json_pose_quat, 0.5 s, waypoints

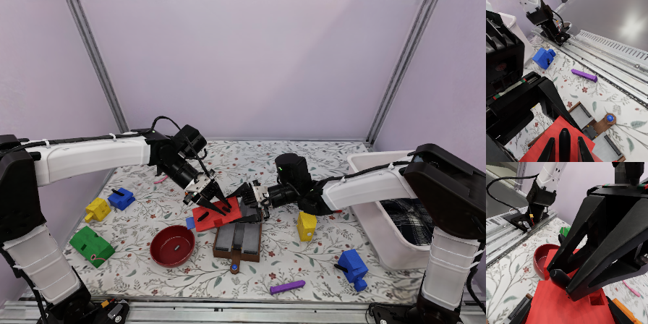R 208 49 166, -19 96 -22, 84 28 46, 60. L 192 65 193, -38 -76 -53, -71 61 -36, 21. Camera -172 9 649, 77 2 -64, 2 -100 -1
{"right": {"position": [0.208, 0.049, 0.166], "rotation": [0.371, -0.334, -0.708, -0.500], "gripper": 0.060}, "left": {"position": [0.192, 0.065, 0.193], "rotation": [0.345, 0.286, -0.827, 0.339], "gripper": 0.021}}

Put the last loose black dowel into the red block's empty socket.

{"right": {"position": [0.210, 0.044, 0.175], "rotation": [0.380, -0.338, -0.698, -0.504], "gripper": 0.020}, "left": {"position": [0.207, 0.117, 0.241], "rotation": [0.334, 0.349, -0.785, 0.387]}}
